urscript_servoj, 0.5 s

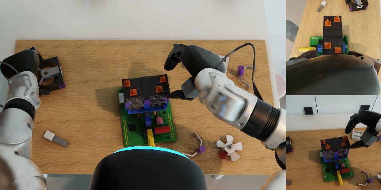R joints -64 -45 60 -14 40 63 -14, 326 -25 159, -13 65 -75, 98 20 0, 55, tips -32 50 137, -33 114 128, -56 40 57. L joints -51 43 -84 60 -30 12 14, 374 291 23, 11 -23 -97, 93 37 2, 75, tips 10 40 133, 9 128 136, 43 42 57. Camera 0 0 859, 38 4 -92, 9 -100 -1
servoj([-1.1150, -0.7926, 1.0501, -0.2489, 0.7033, 1.0933, -0.2467]) # right
rq_move(106) # right
set_thumb([-0.032, 0.050, 0.137]) # right
set_index([-0.033, 0.114, 0.128]) # right
set_middle([-0.056, 0.040, 0.057]) # right
servoj([-0.8850, 0.7574, -1.4593, 1.0495, -0.5251, 0.2153, 0.2519]) # left
rq_move(53) # left
set_thumb([0.010, 0.040, 0.133]) # left
set_index([0.009, 0.128, 0.136]) # left
set_middle([0.043, 0.042, 0.057]) # left

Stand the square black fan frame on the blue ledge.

rq_move(89) # right
set_index([-0.033, 0.113, 0.128]) # right
servoj([-0.9065, 0.8551, -1.4575, 0.8663, -0.5347, 0.2878, 0.2565]) # left
rq_move(174) # left
